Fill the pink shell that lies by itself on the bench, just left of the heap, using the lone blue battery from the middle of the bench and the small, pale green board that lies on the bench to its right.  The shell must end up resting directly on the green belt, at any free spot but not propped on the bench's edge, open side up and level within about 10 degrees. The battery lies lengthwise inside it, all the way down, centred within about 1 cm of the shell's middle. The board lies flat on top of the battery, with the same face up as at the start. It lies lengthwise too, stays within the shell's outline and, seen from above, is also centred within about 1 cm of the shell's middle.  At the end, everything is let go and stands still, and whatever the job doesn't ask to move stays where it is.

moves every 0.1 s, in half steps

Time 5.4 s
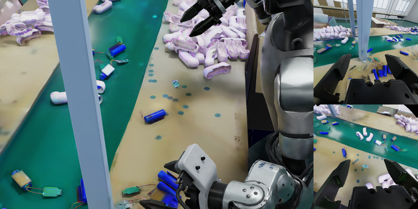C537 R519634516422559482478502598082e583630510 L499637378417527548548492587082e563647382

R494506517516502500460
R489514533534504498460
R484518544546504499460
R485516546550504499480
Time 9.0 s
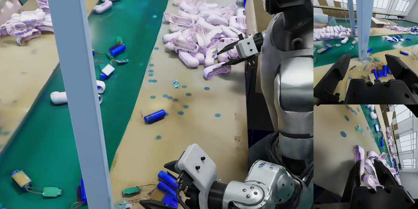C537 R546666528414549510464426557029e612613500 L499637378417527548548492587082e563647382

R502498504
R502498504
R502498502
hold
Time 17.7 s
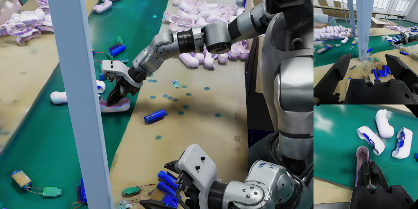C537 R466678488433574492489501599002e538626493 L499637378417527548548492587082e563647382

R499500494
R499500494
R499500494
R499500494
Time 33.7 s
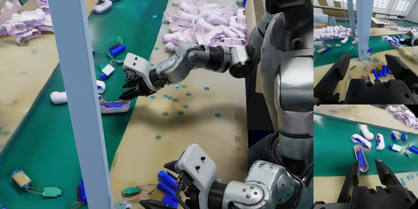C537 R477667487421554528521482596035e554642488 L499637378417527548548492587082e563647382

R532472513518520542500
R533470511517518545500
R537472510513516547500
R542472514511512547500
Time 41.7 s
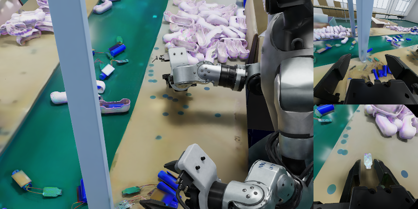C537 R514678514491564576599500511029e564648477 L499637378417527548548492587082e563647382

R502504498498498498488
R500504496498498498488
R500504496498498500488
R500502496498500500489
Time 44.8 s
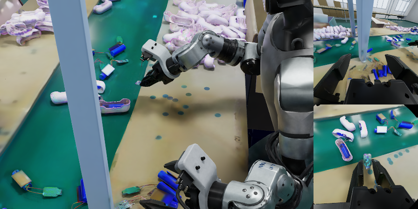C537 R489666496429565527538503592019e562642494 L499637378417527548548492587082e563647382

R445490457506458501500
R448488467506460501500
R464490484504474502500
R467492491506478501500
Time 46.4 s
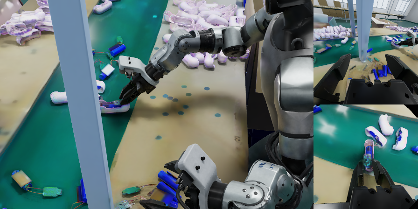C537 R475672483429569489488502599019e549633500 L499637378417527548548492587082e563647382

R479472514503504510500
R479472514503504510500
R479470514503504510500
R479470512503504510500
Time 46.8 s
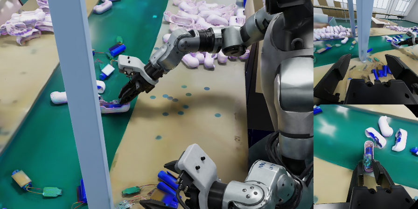C537 R474671484428568490487502599019e549632500 L499637378417527548548492587082e563647382

R483476512503504510500
R491486507503502506500
R494490503
R498496502
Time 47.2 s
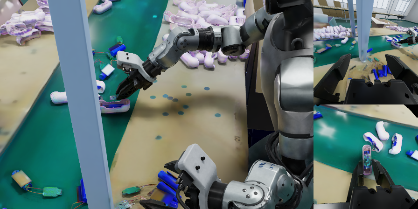C537 R473669485426566491489501599019e549632500 L499637378417527548548492587082e563647382

hold
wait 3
R496508498500502500500
R492516497
R488520497
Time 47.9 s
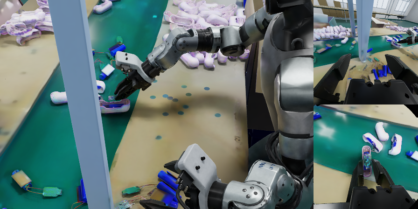C537 R472669485425566492490500599019e548632499 L499637378417527548548492587082e563647382

R492520499500504500500
R492518497
R494518497
R494518499
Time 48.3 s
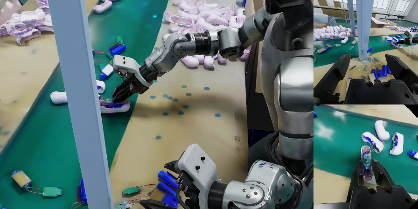C537 R470672485425566494492500600019e547633497 L499637378417527548548492587082e563647382

R493516495500502498500
R495510494
R500508496
R502506498
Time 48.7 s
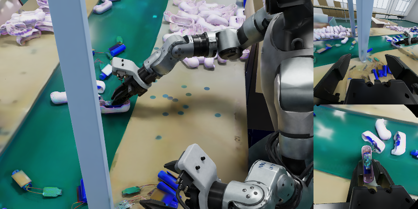C537 R469673484425566494492500600019e546633496 L499637378417527548548492587082e563647382

R502504498
R502504496
R502504496
R502504498
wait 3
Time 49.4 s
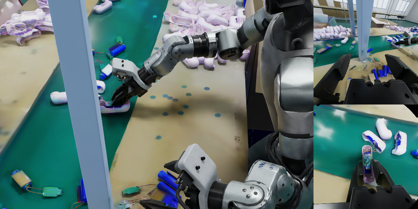C537 R470673484425566494492500600019e546633496 L499637378417527548548492587082e563647382

R500502500500500500521
R500502500500500500521
R500500500500500500514
hold
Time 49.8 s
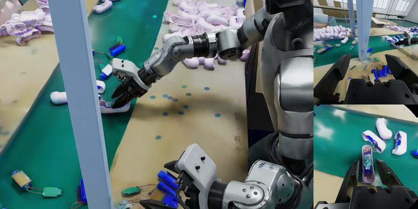C537 R470674484425566494492500600039e546633496 L499637378417527548548492587082e563647382

hold
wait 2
R500486500
R500472500
R518436502
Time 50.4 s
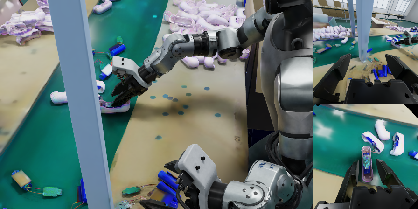C537 R470671485425566495492499600039e546632497 L499637378417527548548492587082e563647382

R534404500
R529426493
R519466490
R508496497
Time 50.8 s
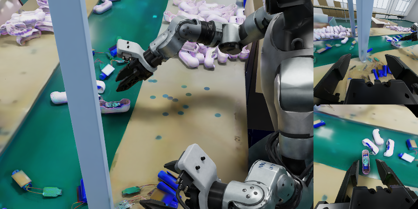C537 R473660485425566495492499600039e548631500 L499637378417527548548492587082e563647382

R504500500
hold
hold
hold
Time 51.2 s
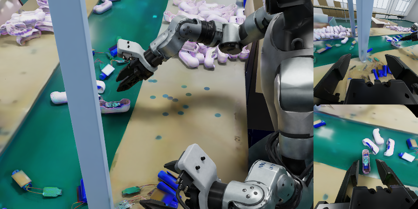C537 R474660484425566494492499600039e548631500 L499637378417527548548492587082e563647382

hold
hold
hold
hold
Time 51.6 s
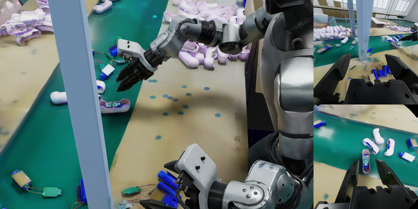C537 R474660484425566494492500600039e548631500 L499637378417527548548492587082e563647382

hold
hold
hold
hold
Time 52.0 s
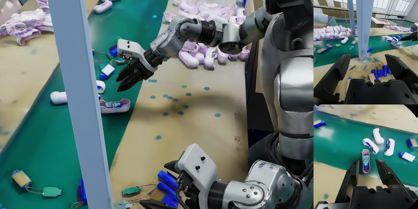C537 R474660485425566494492500600039e548631500 L499637378417527548548492587082e563647382

hold
hold
hold
hold
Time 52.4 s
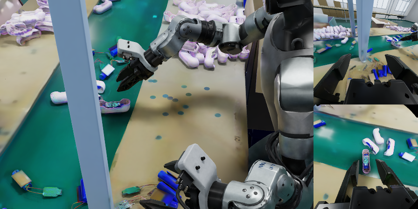C537 R474660485425566494492500600039e548631500 L499637378417527548548492587082e563647382

done
